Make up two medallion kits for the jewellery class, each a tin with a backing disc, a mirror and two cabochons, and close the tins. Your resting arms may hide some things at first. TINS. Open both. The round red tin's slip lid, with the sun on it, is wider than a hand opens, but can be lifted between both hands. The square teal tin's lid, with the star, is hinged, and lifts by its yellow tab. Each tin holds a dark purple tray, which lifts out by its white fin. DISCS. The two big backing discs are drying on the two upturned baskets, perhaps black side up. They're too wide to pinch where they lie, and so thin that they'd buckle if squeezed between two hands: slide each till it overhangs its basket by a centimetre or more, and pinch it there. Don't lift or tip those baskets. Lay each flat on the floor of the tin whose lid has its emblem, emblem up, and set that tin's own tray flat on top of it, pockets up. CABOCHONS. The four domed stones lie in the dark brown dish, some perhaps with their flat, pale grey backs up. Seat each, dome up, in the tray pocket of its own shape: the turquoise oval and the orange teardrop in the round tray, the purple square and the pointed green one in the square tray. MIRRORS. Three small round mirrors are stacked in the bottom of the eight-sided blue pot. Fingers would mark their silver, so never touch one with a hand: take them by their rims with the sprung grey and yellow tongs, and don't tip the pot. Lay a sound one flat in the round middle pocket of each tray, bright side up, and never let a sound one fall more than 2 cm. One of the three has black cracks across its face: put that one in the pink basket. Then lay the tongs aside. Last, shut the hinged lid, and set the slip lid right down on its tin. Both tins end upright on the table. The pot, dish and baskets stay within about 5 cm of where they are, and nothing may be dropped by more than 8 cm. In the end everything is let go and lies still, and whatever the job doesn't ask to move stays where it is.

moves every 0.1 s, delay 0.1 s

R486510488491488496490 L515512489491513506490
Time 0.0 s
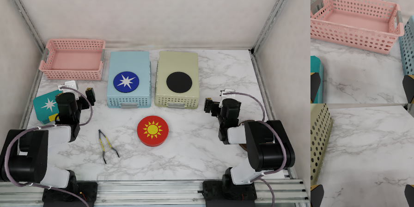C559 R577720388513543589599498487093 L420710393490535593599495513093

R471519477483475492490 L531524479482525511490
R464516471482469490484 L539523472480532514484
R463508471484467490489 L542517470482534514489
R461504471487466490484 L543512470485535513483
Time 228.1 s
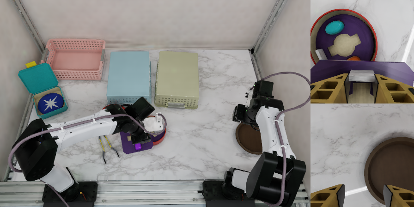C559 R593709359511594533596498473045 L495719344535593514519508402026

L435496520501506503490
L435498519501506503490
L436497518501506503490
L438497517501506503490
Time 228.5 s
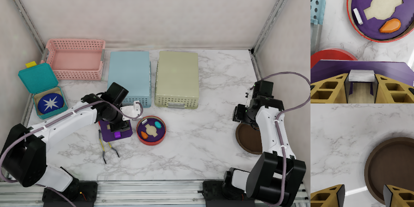C559 R593709359511594533596498473045 L474718356530594518522512403026

L439497516500506502490
L441495518501505501490
L443493521501505501490
L445492525502505500490
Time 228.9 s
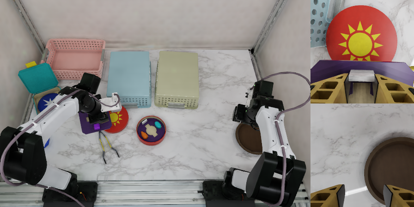C559 R593709359511594533596498473045 L451718364525595520525514404026

L445495526501504500490
L445497524500504500490
L445497524499503500490
L446496525499502499490
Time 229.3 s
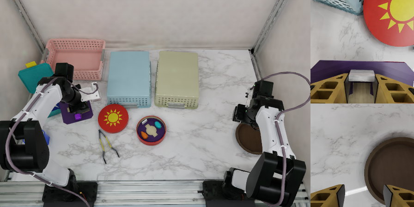C559 R593709359511594533596498473045 L430716375521595523529517406026

L446496524499501498490
L447497523499501498490
L447498522499500498490
L447499523499499497490
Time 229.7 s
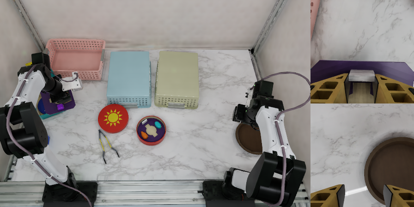C559 R593709359511594533596498473045 L410715387517595525534518408026

L450503523500499497490
L454507522501499497490
L473518513500500497490
L489527505500502496490
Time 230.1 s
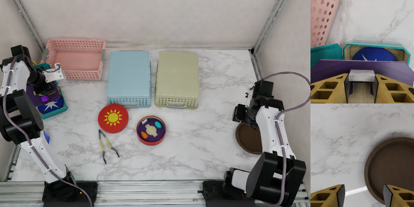C559 R593709359511594533596498473045 L391716396513595527539520410026

L502526498499503496490
L505523496499503496490
L506517497500503496490
L504513499501503496490
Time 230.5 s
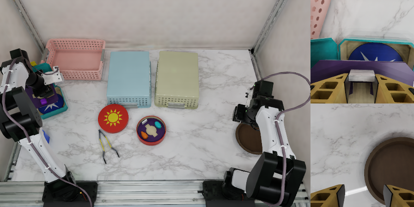C559 R593709359511594533596498473045 L389721396514596524540517410026

L503510499501502496490
L504509500501503496490
L505509499501503496490
L505509499501503496490
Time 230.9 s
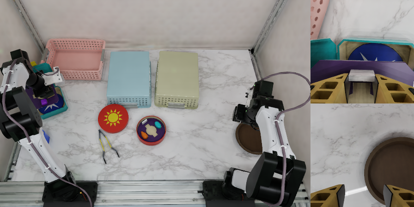C559 R593709359511594533596498473045 L389722396515596525539517410026

L504508499501502497490
L502505500
hold
hold
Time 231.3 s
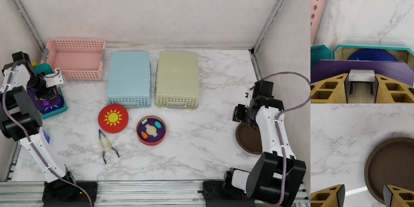C559 R593709359511594533596498473045 L391724396518595525538517409026

hold
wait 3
L501506499498500500490
L501511499497500499490
L501517499495500498490
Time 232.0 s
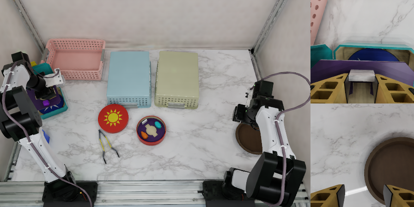C559 R593709359511594533596498473045 L390725396519595525538517409026

L501519500495500498490
L501516501496500499490
L500509502
L499502503
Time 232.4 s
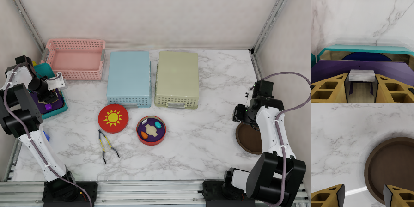C559 R593709359511594533596498473045 L391732394521596520538510408026

L499499504
L503499501499501500490
L507499499
L510499498498502500490
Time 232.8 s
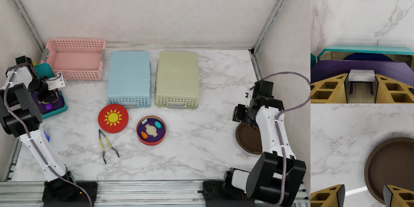C559 R593709359511594533596498473045 L391732395521596520538511408026

L512499497
L511499496
L511498497499502500490
L511500496498502499490
L511502497498502499490
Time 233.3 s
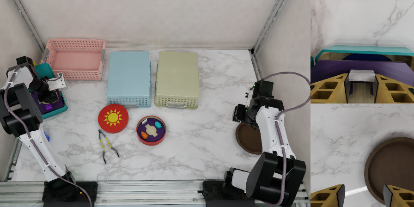C559 R593709359511594533596498473045 L391733395520596519538511408026

L511506497497502498490
L511509497496502498490
L511509497496502498490
L510509497496502498490
L510509497496501498490
L510509497496501498490
L510509497496501498490
L510509497496502498490
L510508497497501498490
L508506497497501498490
L507506497497500497490
L506505496498500497490
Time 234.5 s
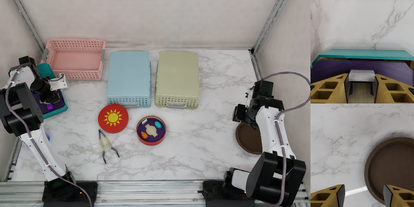C559 R593709359511594533596498473045 L392733395520596518536510407026

L506505496498500497490
L506505496498500497490
L503498498500499498490
L500491500502499499490
L493482503504498500490
L487473505507496501490
L487474505507497501490
L490474506506497501490
L490474506506497501490
L490475506506498502490
L490475506506498502490
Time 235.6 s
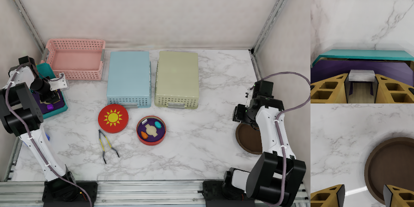C559 R593709359511594533596498473045 L392733395521596518536510407026

L490475506506498502490
L490476505505498502490
L493480503504498503490
L497484500503499502490
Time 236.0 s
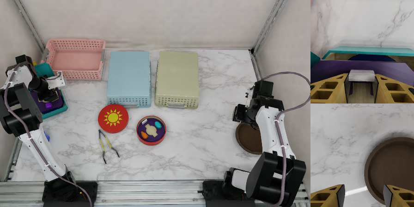C559 R593709359511594533596498473045 L390731396521595521538513408026

L499488499
L500496499
L500502498
L500504498
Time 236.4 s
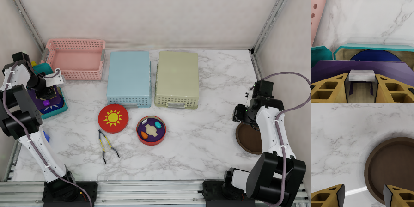C559 R593709359511594533596498473045 L390726397519595525538516409026

L500504499
L500504499
L499504499
L499504499
L499503499
L499503499
L500503499
L500503499
L500503499
L500503499
L499503499
L500503499
L501510497
L503517494498500500490
L503519496498500500490
L500514502499500500490
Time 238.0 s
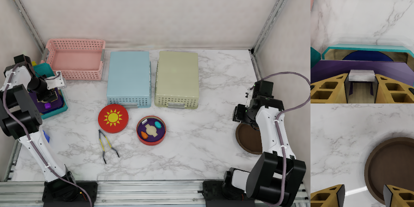C559 R593709359511594533596498473045 L391729394521596521538512408026

L498508507
L498508507
L501508505
L505508504500502501490
L508508503
L509507501500503500490
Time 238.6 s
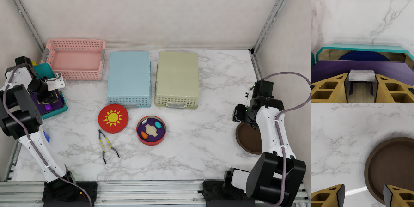C559 R593709359511594533596498473045 L391730393521596520539511408026

L509506501
L509504501
L509506501
L509508501499502499490
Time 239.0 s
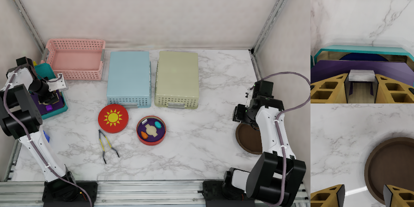C559 R593709359511594533596498473045 L392732393520596520538511408026

L508511501498502499490
L507513501497502499490
L506513501497502499490
L506513501497502499490
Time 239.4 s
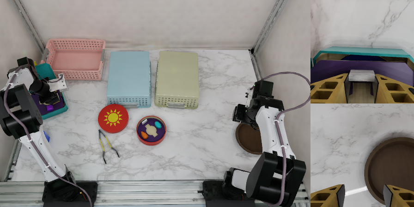C559 R593709359511594533596498473045 L392732393520596520538511408026

L506512501497502499490
L506510501498502499490
L505509501
L505509501
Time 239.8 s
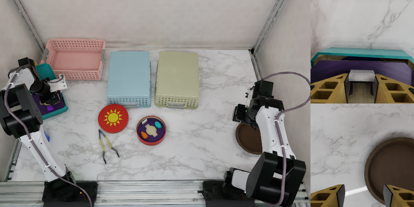C559 R593709359511594533596498473045 L393733393520596519537511408026

L505508501
L505507501
L504507501499501497490
L505506501499501497490
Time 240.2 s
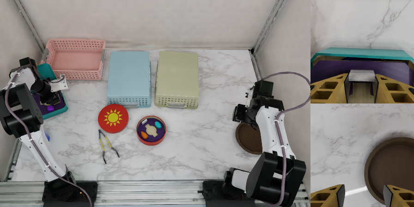C559 R593709359511594533596498473045 L393734393519596518537510408026

L502499500501500498490
L500491500503500499490
L493482502506499500490
L487473505508497501490
L488474505508498501490
L490474506508498501490
L491474506508498501490
L491475506508498501490
L491475506508498501490
L491475506508498501490
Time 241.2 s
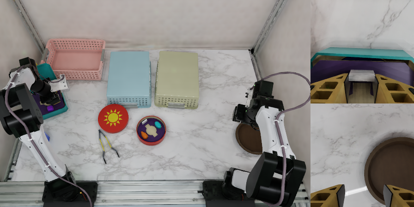C559 R593709359511594533596498473045 L392733393519596518537510408026

L492476506507499501490
L496482506506500501490
L501490505504501500490
L503498503
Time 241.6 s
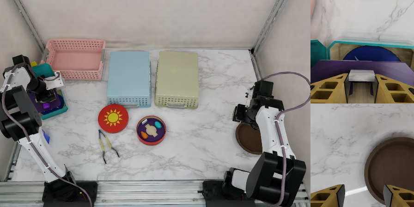C559 R593709359511594533596498473045 L389727394518595524539516409026

L502501502
L502501501
L501502501
hold
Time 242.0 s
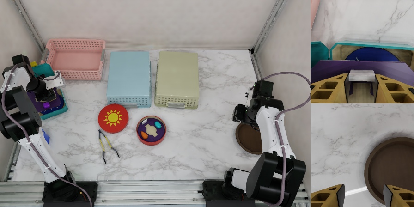C559 R593709359511594533596498473045 L390727395518595525539516409026

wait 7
L502508501498501500490
L505514501497501499490
L504517501496501499490
L503521501495501498490
L503520501495501498490
L503519501496501499490
L506513501497501499490
L509511500497502499490
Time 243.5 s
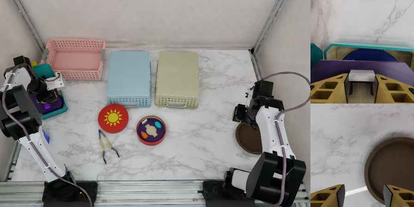C559 R593709359511594533596498473045 L390729394519595523539514409026

L512511498497502499490
L513511496496503499490
L511511495496502499490
L509510494496501499490
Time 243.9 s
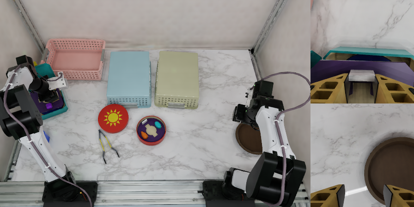C559 R593709359511594533596498473045 L393729395520595522537514408026

L507513494496501499490
L507515494495501498490
L506517495495501498490
L506520495494501498490
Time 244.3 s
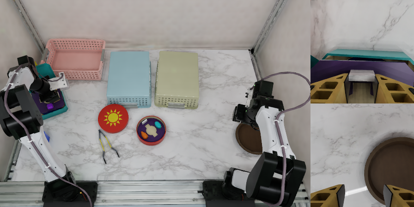C559 R593709359511594533596498473045 L393730394520596522536513408026

L505520495494501498490
L505520495494501498490
L505519495495500498490
L505518496495500498490
L505517496495500498490
L505516496495500498490
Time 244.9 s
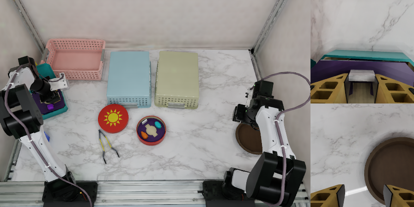C559 R593709359511594533596498473045 L394732394521596520536512407026

L503510497497500499490
L503504498
L502501499
L502501499
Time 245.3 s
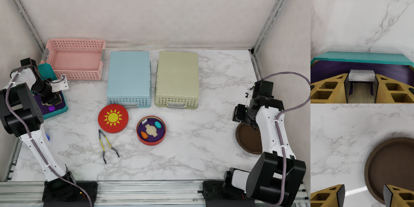C559 R593709359511594533596498473045 L394735394522596518536509407026

L502501499
L501501499
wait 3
L505501493495500492490
L509503488490500484490
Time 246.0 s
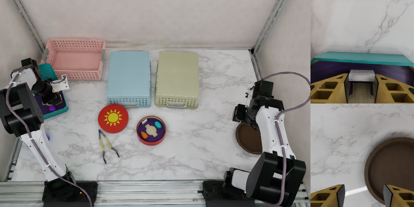C559 R593709359511594533596498473045 L395735394522596518536509407026

L505504494490500482490
L499504499492500482490
L495500499496500488490
L494500499499500494490
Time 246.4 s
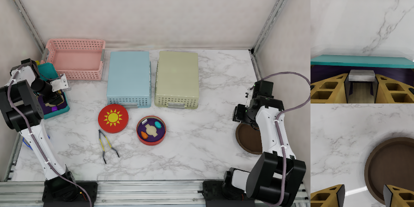C559 R593709359511594533596498473045 L396738394534593511536498407026

L495501497
L495503497
L495503497
L495503497
L495503497
L495503497
L495503497
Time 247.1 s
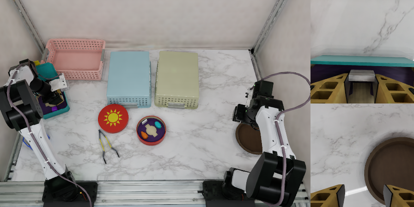C559 R593709359511594533596498473045 L396738395537592511536497407026

L495503497
L496503497
L496503497
L496503497
L496502497498500500514
L496501497498500500513
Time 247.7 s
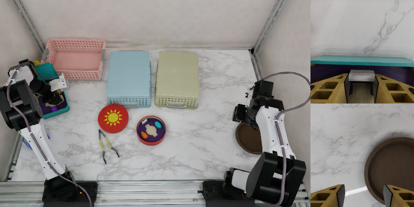C559 R593709359511594533596498473045 L396738395537592511536497407026

L496501497498500500511
L497501496
L497496496498500501500
L497491496499500502500
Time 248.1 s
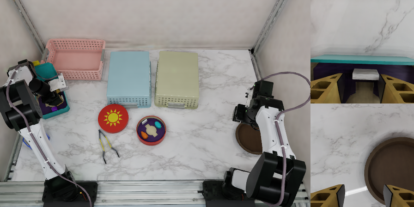C559 R593709359511594533596498473045 L396738395538592512536497407037

L497480496502500503500
L498469496504499504500
L498458496505495504500
L498448496506491504500
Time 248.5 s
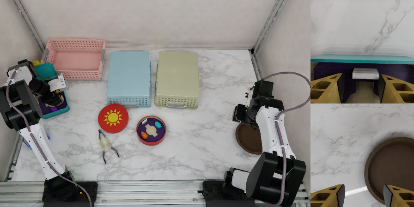C559 R593709359511594533596498473045 L395737395538592513536498407037

L520453489496478500500
L542465481485466494500
L558478472477461491508
L567485469474461491508
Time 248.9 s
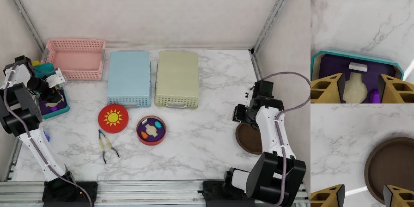C559 R593709359511594533596498473045 L400728393537591516552493415039

L563485466474461494509
L556482463474461497505
L551481461475461500506
L549483458475461501500
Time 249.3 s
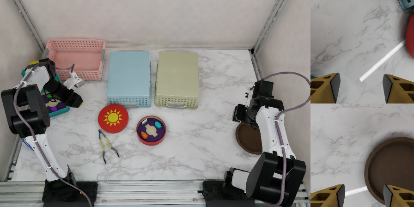C559 R593709359511594533596498473045 L421729383542591503574467441049

L546485454474461504507
L542486452474461505505
L538487450475461508506
L535489448475461510500
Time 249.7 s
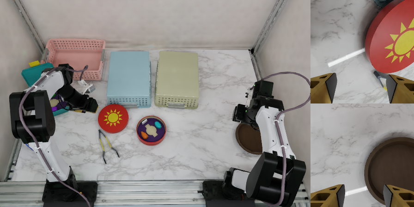C559 R593709359511594533596498473045 L437728371543590492587457478057

L530490447476461512500
L527491446476462514500
L522492445478463516500
L519493445479465517500
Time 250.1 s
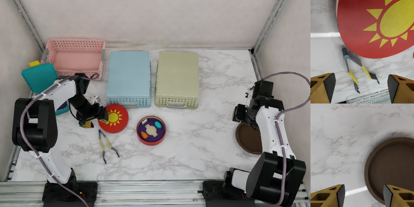C559 R593709359511594533596498473045 L448729355539590482592464517059

L512498450484473516500
L508503456488480514500
L501504471493489510500
L498503484499496507500
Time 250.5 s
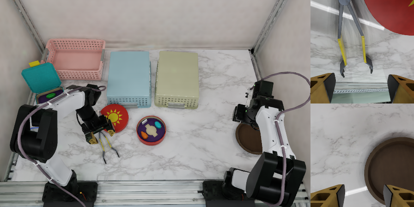C559 R593709359511594533596498473045 L453731340534590472588480542059

L496499497503498504500
L497498499504499504500
L497497501505499504500
L497496502505499503500
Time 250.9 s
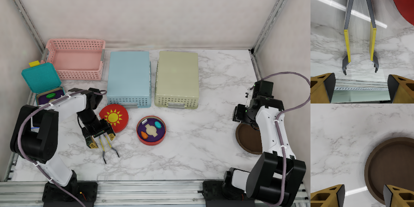C559 R593709359511594533596498473045 L453732337533589469588483545059

L497496501505500503500
L497496501505500503500
L498496501504500503500
L499497502503500502500
hold
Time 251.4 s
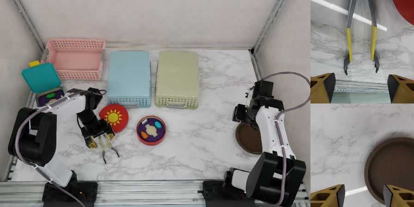C559 R593709359511594533596498473045 L453732337531591472588484544059

hold
hold
hold
hold
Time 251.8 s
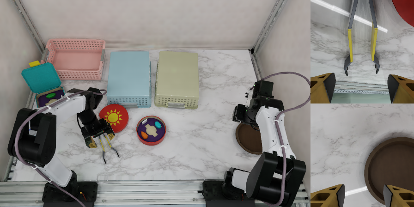C559 R593709359511594533596498473045 L452732337530591473588484544059

L503498507502500499500
L506496514503501499500
L507500516501501500500
L508505518499501500500
L504520507490501503500
L500533495483500505500
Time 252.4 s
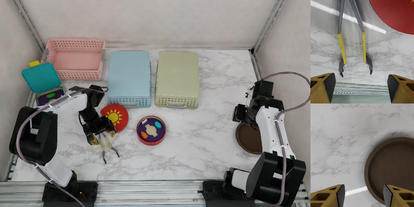C559 R593709359511594533596498473045 L454732340530592474589484543059

L498532491483500505500
L498525492487500504500
L499513498493500502500
L500507500496500501500
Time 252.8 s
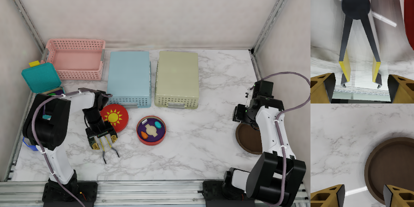C559 R593709359511594533596498473045 L453740337526588460589494544059

L500506500496500500500
L500506500496500500500
L500506500496500500500
L500506500496500501500
L500506499496500500500
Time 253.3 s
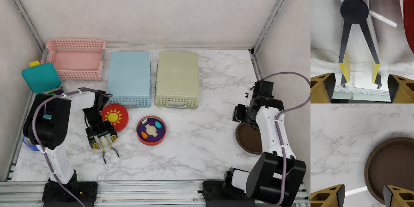C559 R593709359511594533596498473045 L453740337525588460589495544059

L500507498497500500500
L500507498
L500500498501500499500
L500492498505500498500
L500485498508500497500
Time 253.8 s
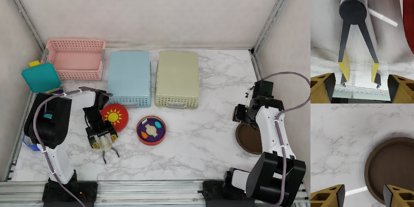C559 R593709359511594533596498473045 L453740337525588459589495544059

L500478498512500496500
L500480499510500496500
L500487499506500497500
L500495498
